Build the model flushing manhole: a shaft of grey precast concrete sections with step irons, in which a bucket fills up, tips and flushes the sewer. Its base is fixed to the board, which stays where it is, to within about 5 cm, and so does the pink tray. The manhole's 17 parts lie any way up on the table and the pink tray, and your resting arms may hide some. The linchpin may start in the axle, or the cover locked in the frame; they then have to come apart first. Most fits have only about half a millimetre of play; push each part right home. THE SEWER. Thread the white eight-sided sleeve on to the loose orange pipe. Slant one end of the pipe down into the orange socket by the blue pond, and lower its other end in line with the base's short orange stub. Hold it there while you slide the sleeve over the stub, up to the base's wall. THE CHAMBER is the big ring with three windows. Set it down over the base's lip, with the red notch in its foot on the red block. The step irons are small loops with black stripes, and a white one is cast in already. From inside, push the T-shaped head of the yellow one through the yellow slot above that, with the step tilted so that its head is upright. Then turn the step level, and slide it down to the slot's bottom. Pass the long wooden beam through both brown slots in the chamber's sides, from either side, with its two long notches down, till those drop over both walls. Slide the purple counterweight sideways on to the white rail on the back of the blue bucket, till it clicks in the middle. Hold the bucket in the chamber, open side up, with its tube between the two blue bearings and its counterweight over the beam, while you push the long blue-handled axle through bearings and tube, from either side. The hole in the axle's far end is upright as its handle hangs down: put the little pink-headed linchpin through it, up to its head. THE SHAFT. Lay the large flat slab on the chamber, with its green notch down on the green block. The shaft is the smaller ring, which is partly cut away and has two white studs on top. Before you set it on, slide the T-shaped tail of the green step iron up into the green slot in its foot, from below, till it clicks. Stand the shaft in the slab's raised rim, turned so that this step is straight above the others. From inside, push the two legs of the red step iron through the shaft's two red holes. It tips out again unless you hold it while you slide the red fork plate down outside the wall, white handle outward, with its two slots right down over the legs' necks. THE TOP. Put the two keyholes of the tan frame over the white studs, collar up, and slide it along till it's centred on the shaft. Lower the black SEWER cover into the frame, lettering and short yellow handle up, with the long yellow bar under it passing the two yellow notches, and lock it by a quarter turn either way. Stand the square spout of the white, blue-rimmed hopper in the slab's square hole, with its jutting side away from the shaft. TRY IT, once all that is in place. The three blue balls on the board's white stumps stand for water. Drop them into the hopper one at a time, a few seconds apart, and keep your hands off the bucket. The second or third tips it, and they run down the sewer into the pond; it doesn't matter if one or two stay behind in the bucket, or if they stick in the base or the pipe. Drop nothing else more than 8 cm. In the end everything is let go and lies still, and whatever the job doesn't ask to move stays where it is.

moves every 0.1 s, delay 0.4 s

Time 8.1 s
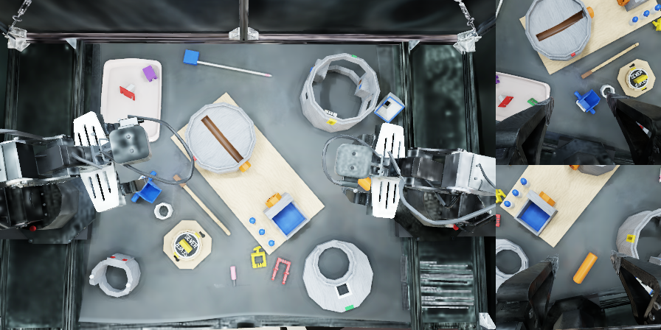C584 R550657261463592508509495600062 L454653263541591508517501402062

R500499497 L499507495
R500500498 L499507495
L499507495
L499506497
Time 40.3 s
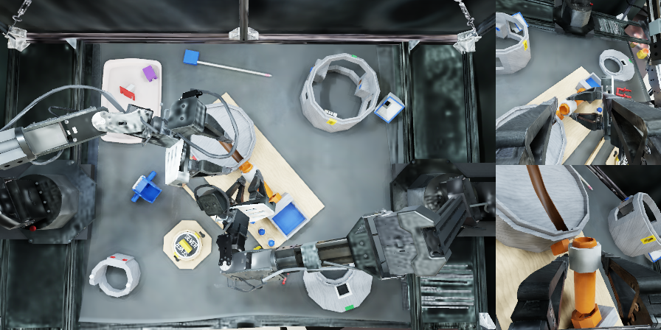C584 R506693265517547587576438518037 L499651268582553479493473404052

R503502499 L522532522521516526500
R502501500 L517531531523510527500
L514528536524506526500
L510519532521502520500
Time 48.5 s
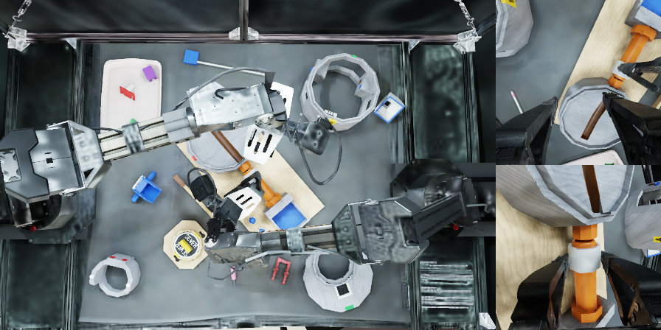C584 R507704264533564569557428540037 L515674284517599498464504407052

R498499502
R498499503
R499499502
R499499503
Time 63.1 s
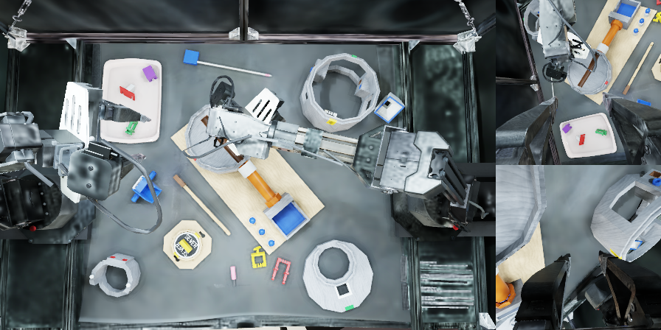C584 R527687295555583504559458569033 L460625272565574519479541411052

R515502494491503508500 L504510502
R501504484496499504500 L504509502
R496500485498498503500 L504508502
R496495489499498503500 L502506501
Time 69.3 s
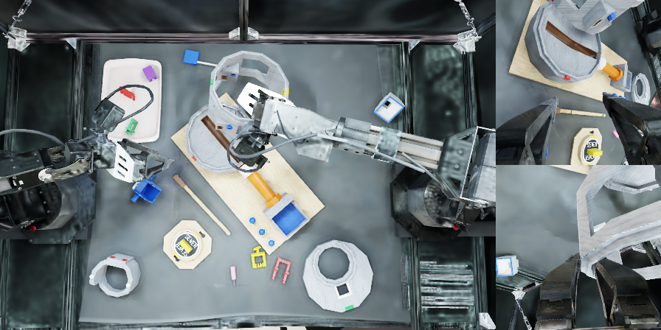C584 R520675298512593535410495544010 L459676271573567517567437461052

R481498490508476499490
R491505496504489500490
R497503502502497501490
R499500503
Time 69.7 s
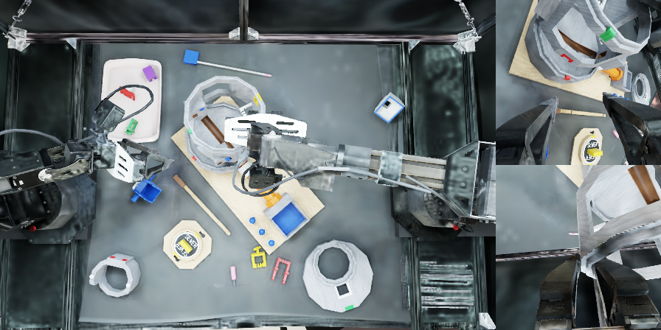C584 R509673293495588547400499491010 L459676271573567517567437460052

R499498503
R499498503
R499498503
R500498503
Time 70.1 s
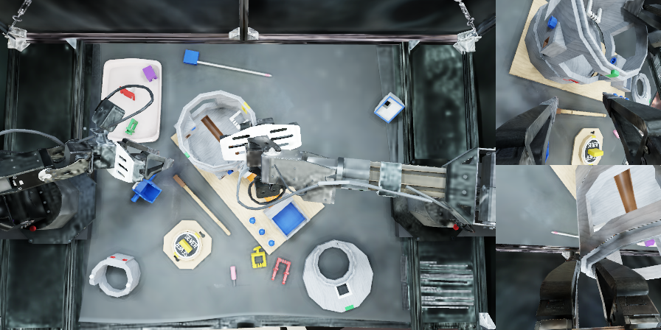C584 R507674291491587549402500482010 L459676271573567517567438460052

R500498503
R500499502
R500499502
hold
hold
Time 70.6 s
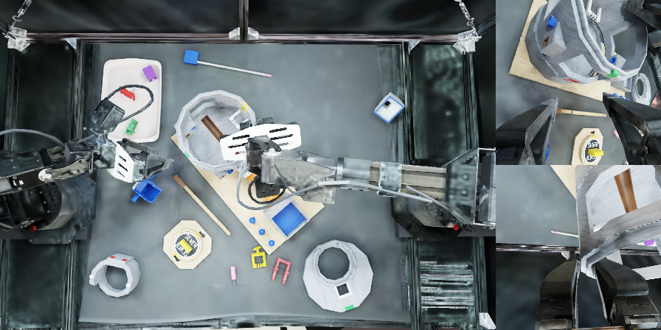C584 R507674291490587549402500481010 L459676271573567517567438460052

hold
hold
R500500501
R501500502501501501490
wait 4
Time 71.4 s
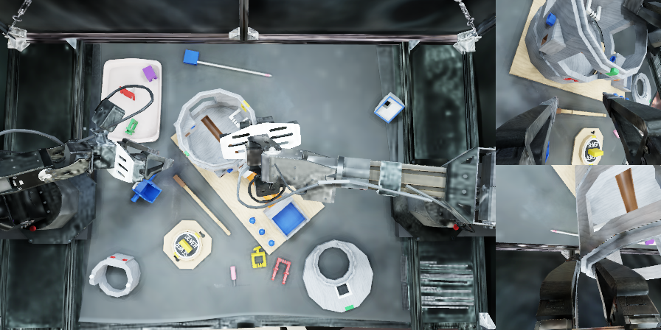C584 R507674292490586550402500481010 L459676271573567517567438460052

hold
hold
hold
hold
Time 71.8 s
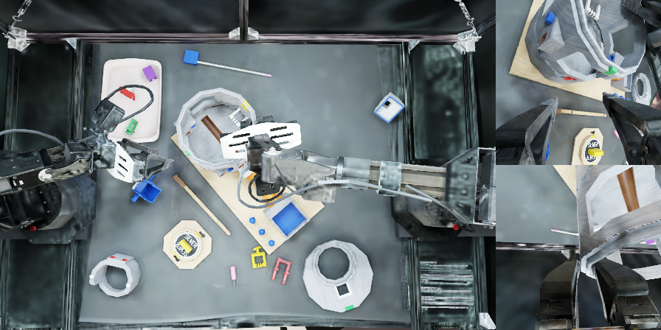C584 R507675292490586550402499482010 L459676271573567517567438460052

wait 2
R499501500
R500502500
R500504500
R500504500
R499503500
R500503500
R500503500
R500504500
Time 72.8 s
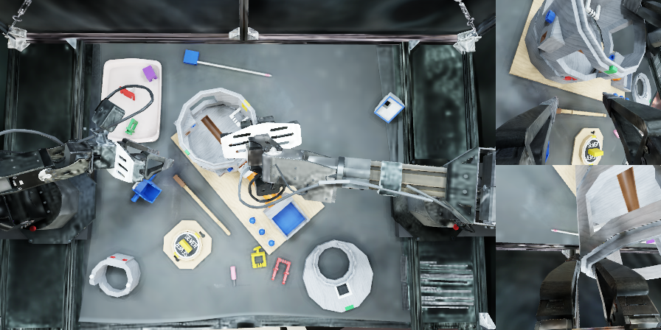C584 R507675292490586550402499482010 L459676271573567517567438460052

R499503500
R500503500
R500503500
R500503500
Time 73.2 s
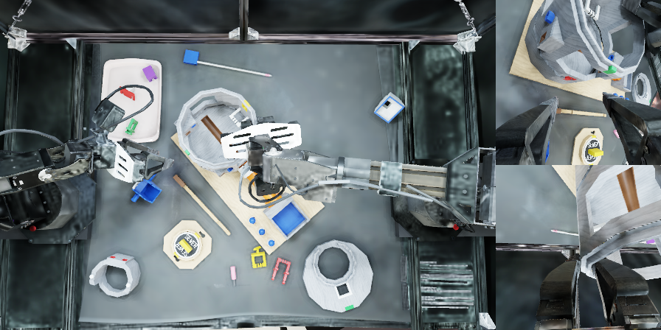C584 R507675293490586550402499482010 L459676271573567517567438460052

R499502499
R500502500
R500502500
R500503500
R500503500
R500503500
R500503499
R500502500
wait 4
R499502500
R499504500
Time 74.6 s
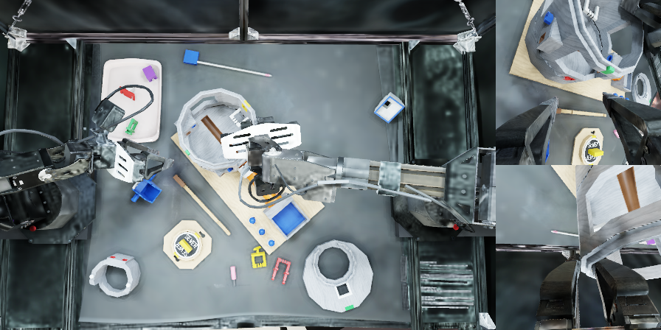C584 R507676293490586550402499482010 L459676271573567517567438460052

R500505500
R500503500
R500502499
hold
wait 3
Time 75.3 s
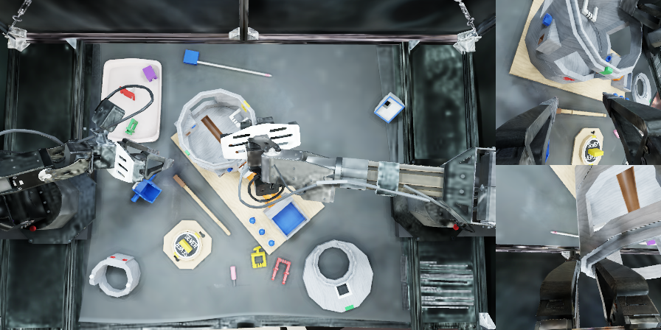C584 R507676293490586550402499482010 L459676271573567517567438460052

hold
R500501500499500500516
R500501500499500500516
R500501499500500500512
hold
R502501500
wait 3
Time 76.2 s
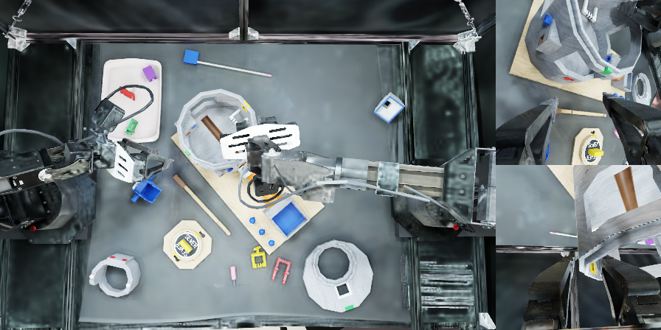C584 R506677292489586550402498482024 L459676271573567517567438460052

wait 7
R500495498
R500491495
R501483489
R499473484
R493461475498499503500
R489454467496499504500
R484464452493499504500
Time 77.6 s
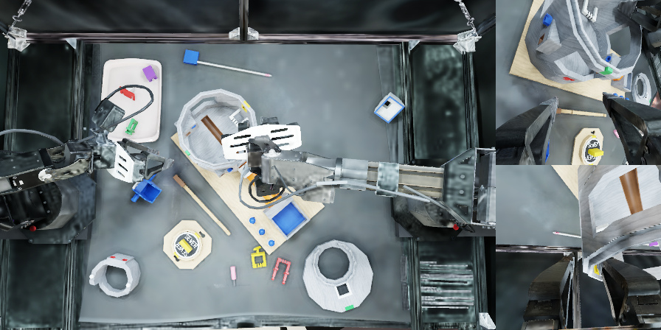C584 R508677292493586550401501483024 L459676271573567517567438460052

R482475440490498504500
R482500431489498503490
R483521429489498502490
R488533428489499501494
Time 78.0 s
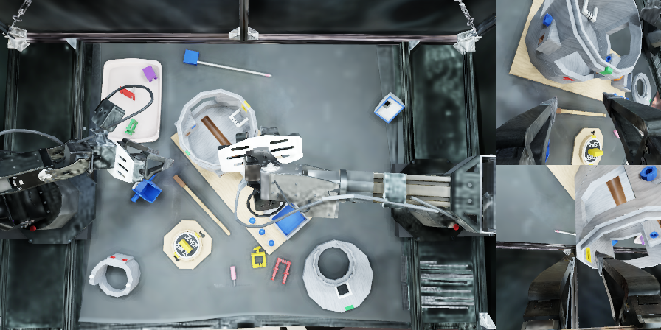C584 R505665278491588546401499483024 L459676271573567517567438460052

R491535428489499501500
R497536428489500499500
R502538428489500498500
R508538427490501497500
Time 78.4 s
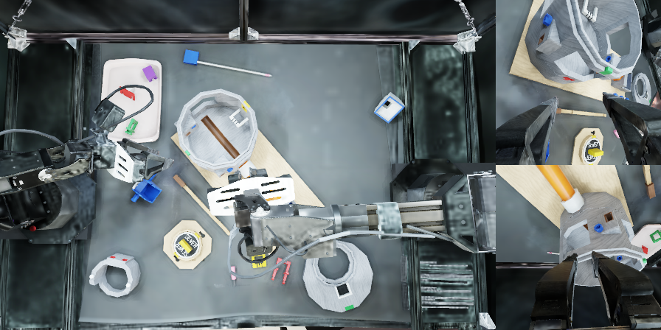C584 R501671257490593536402496482015 L459676271573567517567438460052

R513538427490501496500
R518537432491502495500
R520536436492502495500
R514532457494501497500
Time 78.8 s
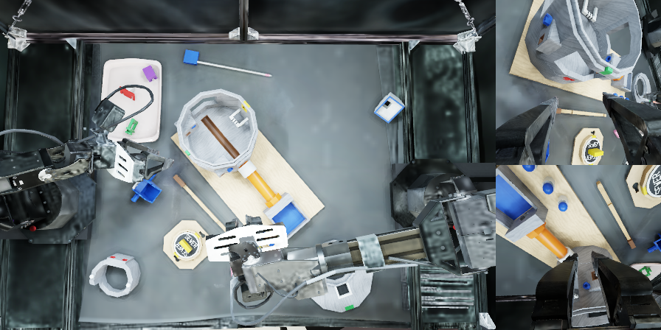C584 R502686229492597524401496484015 L459676271573567517567438460052

R508529477496501498500
R503518492
R501508497
R501502498
